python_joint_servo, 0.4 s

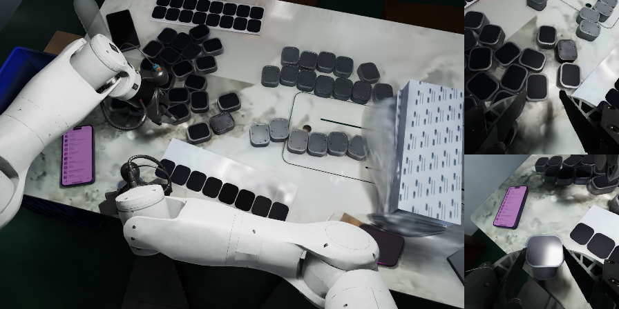R joints -45 -88 2 -91 97 22 -62, 335 235 55, 41 43 -80, 51 -84 -19, 60. L joints 33 -53 -24 -56 -24 36 -53, 557 195 53, 21 -39 -90, -82 -57 6, 63. Camera 111 -39 835, 41 7 -91, 16 -99 0
right.servo_j([-0.782, -1.531, 0.028, -1.582, 1.700, 0.386, -1.076])
right.gripper.move(0.060)
left.servo_j([0.573, -0.922, -0.416, -0.971, -0.413, 0.636, -0.925])
left.gripper.move(0.063)

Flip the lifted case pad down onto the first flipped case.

right.servo_j([-0.764, -1.570, -0.002, -1.556, 1.683, 0.414, -1.112])
right.gripper.move(0.048)
left.servo_j([0.556, -0.950, -0.392, -0.957, -0.382, 0.652, -0.916])
